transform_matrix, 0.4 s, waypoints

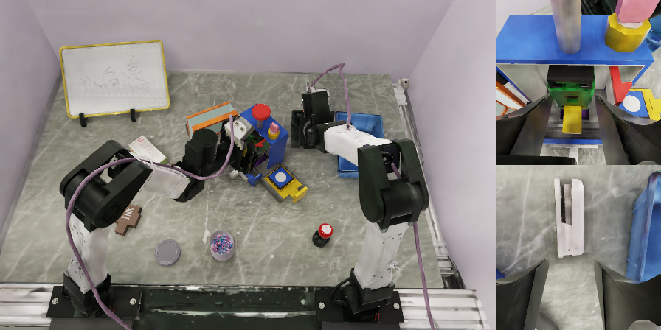R 454 -218 49, 67 -5 -74, -1 -100 6, 61. L 393 -54 102, 65 -75 -16, -76 -65 0, 58. Camera -175 -14 938, 52 -3 -86, 1 -100 4
right matrix: 0.744 -0.009 0.668 0.454 0.030 -0.998 -0.047 -0.218 0.667 0.056 -0.743 0.049; gripper: 0.061
left matrix: 0.107 -0.756 0.646 0.393 -0.118 -0.655 -0.747 -0.054 0.987 0.004 -0.159 0.102; gripper: 0.058

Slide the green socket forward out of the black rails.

right matrix: 0.688 -0.030 0.725 0.467 0.004 -0.999 -0.044 -0.218 0.726 0.033 -0.687 0.086; gripper: 0.062
left matrix: 0.108 -0.756 0.645 0.393 -0.119 -0.654 -0.747 -0.054 0.987 0.004 -0.160 0.102; gripper: 0.059
